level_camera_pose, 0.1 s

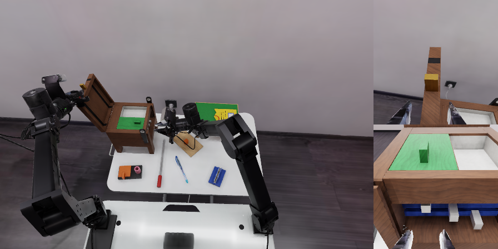R -151 855 575, -96 26 5, 5 0 100, 25. L -416 614 574, 10 34 93, 98 -20 -4, 34. Camera 1007, -2 82 57, 100 2 0
R462714394404526505505500600025 L396653393510534593598480496034

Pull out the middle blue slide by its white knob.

R462713393403525504504500600024
